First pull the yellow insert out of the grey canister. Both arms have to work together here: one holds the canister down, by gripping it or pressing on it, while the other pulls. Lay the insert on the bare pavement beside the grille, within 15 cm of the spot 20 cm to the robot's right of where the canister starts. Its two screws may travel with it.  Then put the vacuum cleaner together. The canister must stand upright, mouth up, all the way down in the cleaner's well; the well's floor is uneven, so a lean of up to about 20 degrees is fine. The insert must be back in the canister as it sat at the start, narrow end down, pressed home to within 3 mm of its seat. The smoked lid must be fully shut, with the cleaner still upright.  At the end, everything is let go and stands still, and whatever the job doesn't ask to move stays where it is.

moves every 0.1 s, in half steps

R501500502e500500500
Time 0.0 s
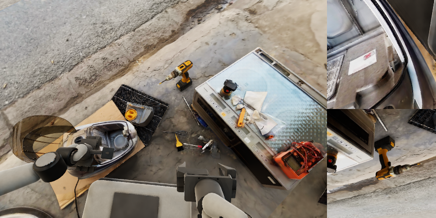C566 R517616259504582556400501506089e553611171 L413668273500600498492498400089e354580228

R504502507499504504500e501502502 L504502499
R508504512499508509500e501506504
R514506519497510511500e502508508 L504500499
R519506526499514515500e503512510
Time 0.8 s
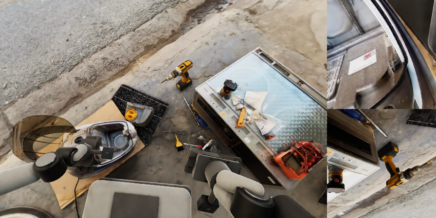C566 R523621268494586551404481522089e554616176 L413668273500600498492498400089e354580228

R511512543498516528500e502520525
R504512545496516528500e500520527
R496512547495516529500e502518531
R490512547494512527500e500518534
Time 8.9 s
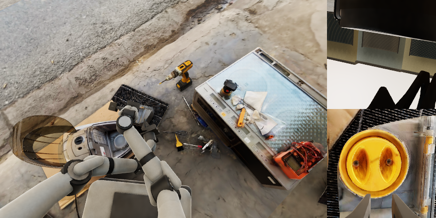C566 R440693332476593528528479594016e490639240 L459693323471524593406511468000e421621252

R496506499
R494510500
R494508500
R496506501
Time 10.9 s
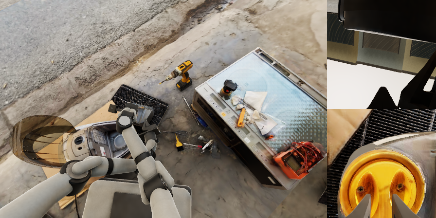C566 R436702333475593527528480594016e483637241 L460693323472525593406512468000e419622252

R499506504 L504500505
R499506504 L504502505497498499500
R499506504 L502502506
R497504505 L504500505
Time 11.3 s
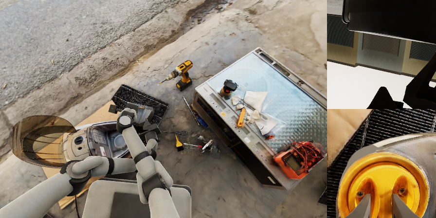C566 R435704333475593527528480594016e482637242 L461693324472526592406512468000e419623252

R497504505 L502500506
R497506505 L502502506497500499500
R499506504 L502502506
R502502506501500497494 L502500508
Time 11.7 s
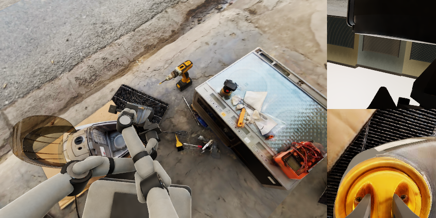C566 R434705334475593527528480594016e481636242 L462693324472527592406512468000e420623252

R506500506501500497494 L505502509499498498500
R506500504 L504502507
R504498501 L504502505497500499500
R504500501 L506504504
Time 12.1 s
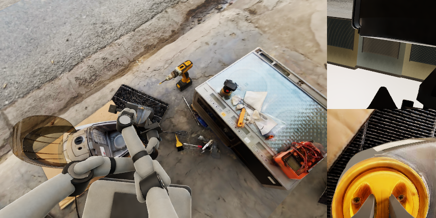C566 R434705334475593527528480594010e480635243 L463694325472528592406512468000e421623252

R503500501 L504502505499500498500
R504498501497498499500 L504502505499498496500
R510498499497496497500 L500502506
R514498498495496497500 L502502506
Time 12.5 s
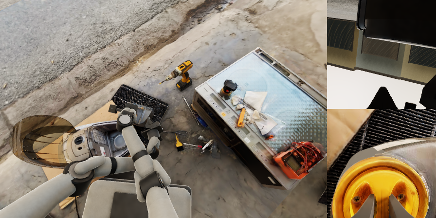C566 R435705334475593526527481594010e481635243 L464694326472529592406514467000e422623252

R515498500495496497500 L501504504
R514500498495496497500 L501504504497500499500
R512498498495496497500 L502502506
R516500497494496496500 L502500508
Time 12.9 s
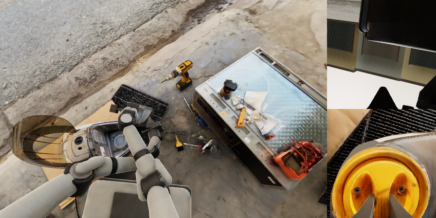C566 R437705334476594523524483595010e482634244 L465695326473530592406514468000e422624251

R514500498494496496500 L502500506
R516502497492496496500 L504502505497498499500
R518502496492496496500 L502504506
R520502496492496496500 L502502506
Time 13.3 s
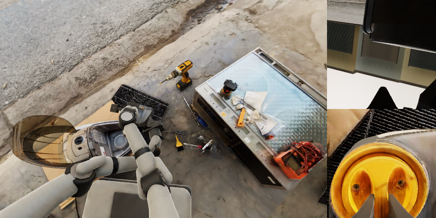C566 R438704334476595520521485597010e482632245 L466695327473531591407514467000e423624251

R519504494494496496500 L501504504
R522504495494496496500 L501506504497500499500
R523506495492496496500 L504504505
R525506494492496494500 L504504505
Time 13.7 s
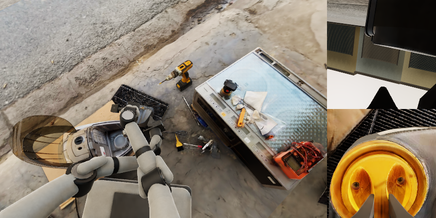C566 R439704333476596516517488598010e483631246 L467695327473531591406514468000e424624251

R525506494494498494500 L501504504499498498500
R526506496494498494500 L503504503
R528508495494496494500 L502502506497500499500
R530508495494498494500 L502504506
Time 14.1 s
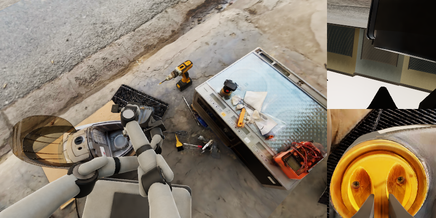C566 R440704333477597512513490599010e483630247 L468696328473533591407514467000e425625250

R530508495494498494500 L502502506
R532508496494498494500 L502502506499498498500
R534508495493498492500 L504504505
R537508497493498492500 L504506505
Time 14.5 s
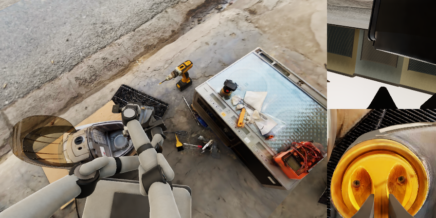C566 R441704332478597509510493599010e484628248 L469697329473533591407515467000e426625250

R535508497494498494500 L503504503497500499500
R535508497494498494500 L503504503
R537510497495498491500 L504502505499498496500
R539510498497498490500 L504504505
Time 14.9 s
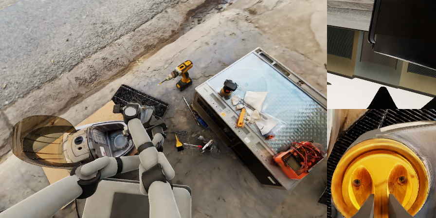C566 R442704332479598506506495600010e484627249 L470697329474534590407516467000e427626250

R539510496497498490500 L503504503
R539510496497498490500 L501506504497500499500
R541510495497498490500 L501504504
R541510495499496490500 L502504506
